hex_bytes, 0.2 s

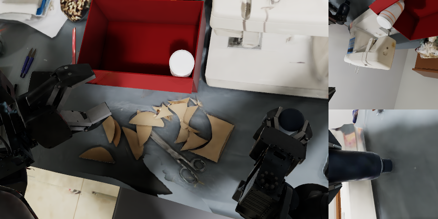R 154 606 112, 44 58 69, -84 0 54, 50. L -175 403 135, 82 27 51, 9 -93 36, 90. Camera 713, -18 96 23, 98 18 0

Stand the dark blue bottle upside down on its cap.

82F7FF8187FB804806A63800800800800800800289
